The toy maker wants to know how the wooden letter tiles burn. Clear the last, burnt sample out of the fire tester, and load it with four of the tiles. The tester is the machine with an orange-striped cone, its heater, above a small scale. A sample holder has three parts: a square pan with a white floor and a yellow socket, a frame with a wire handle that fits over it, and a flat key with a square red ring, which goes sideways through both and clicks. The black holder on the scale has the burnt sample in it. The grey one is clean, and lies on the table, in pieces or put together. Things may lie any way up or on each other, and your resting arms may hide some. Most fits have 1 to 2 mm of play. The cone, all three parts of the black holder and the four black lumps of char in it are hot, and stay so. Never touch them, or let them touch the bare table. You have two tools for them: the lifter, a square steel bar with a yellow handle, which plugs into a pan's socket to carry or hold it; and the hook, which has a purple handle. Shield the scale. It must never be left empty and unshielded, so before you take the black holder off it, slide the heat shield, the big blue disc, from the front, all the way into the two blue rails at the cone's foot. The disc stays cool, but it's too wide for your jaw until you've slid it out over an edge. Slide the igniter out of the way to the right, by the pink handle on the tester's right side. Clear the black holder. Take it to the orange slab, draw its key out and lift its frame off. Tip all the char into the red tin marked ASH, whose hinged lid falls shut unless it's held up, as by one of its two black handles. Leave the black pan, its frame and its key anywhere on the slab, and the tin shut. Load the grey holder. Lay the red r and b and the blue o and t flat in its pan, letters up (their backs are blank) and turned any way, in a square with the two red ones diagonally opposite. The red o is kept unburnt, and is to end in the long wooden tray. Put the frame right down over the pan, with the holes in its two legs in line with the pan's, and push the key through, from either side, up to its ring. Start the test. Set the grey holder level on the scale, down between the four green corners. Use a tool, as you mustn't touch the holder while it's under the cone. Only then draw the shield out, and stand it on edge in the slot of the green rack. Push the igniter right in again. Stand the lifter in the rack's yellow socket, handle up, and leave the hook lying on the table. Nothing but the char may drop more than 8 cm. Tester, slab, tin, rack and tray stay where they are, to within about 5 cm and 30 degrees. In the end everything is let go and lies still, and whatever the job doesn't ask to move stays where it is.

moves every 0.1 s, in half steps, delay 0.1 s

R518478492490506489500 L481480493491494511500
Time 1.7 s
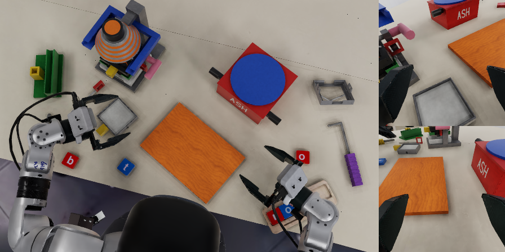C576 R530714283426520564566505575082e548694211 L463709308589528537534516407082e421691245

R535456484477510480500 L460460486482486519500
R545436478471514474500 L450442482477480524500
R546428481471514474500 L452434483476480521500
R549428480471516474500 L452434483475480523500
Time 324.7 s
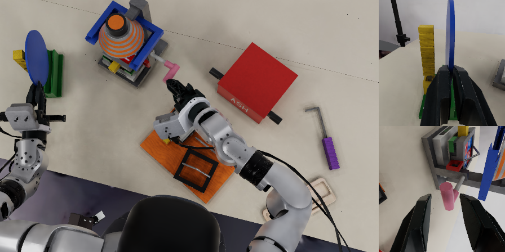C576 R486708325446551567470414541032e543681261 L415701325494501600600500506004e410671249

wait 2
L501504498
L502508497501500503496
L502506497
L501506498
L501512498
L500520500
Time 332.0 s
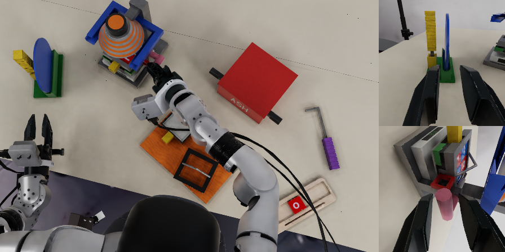C576 R475710336447550569470413539029e527680268 L416705308494500600600501506022e409672240

hold
hold
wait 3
R509492489
R518484478
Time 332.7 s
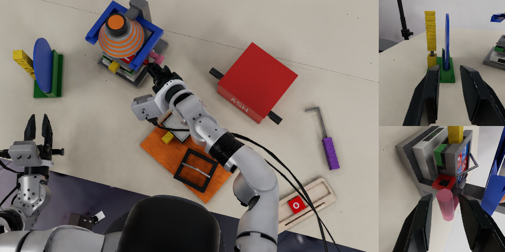C576 R475710335447550569469414540029e528680268 L416705308494500600600501506022e409672240

R521478468
R524476468
R525466461
R530458457
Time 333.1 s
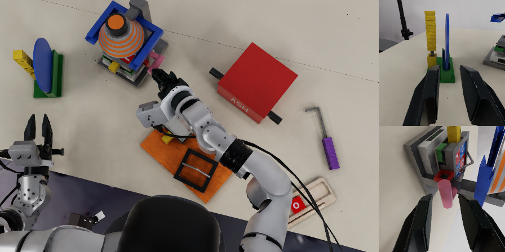C576 R478707330447551568469414541029e535680266 L416705308494500600600501506022e409672240

R532452454
R531450455
R519466472
R510482487
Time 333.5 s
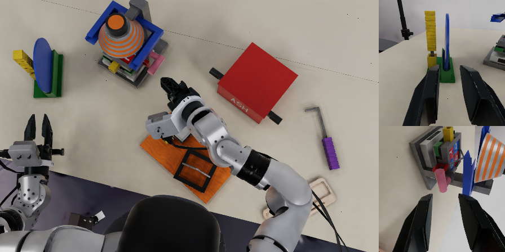C576 R484699323447551568469414540029e543679262 L416705308494500600600501506022e409672240

R505496499
R508500502
R510502503
R510500503
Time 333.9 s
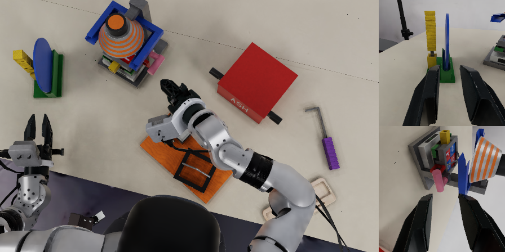C576 R484698321446550567469414540029e544678262 L416705308494500600600501506022e409672240

R507500504
R503500502
hold
hold
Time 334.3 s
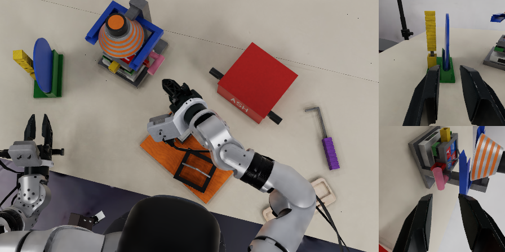C576 R484698321447550568470414541029e544679262 L416705308494500600600501506022e409672240

hold
hold
hold
hold
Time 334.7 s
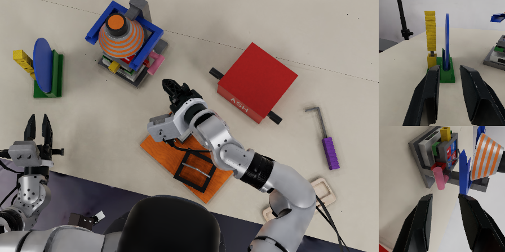C576 R485698321447550568470414540029e544679261 L416705308494500600600501506022e409672240

hold
hold
hold
hold
